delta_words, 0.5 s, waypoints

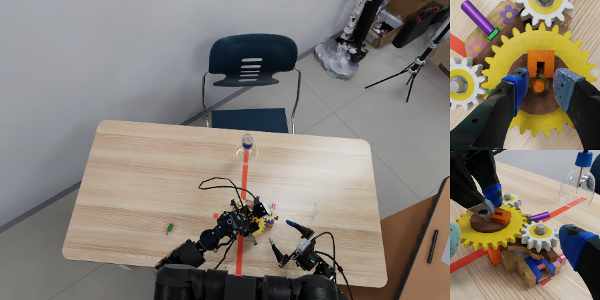R 197 1116 238, -69 0 73, 73 0 69, 79. L 112 1144 280, 45 85 27, 46 4 -89, 21. Camera 1249, 1 90 44, 100 -1 0

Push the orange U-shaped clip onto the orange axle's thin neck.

R open 1 L left 7 up 1 near 1 tipnear 1 ccw 1 close 21
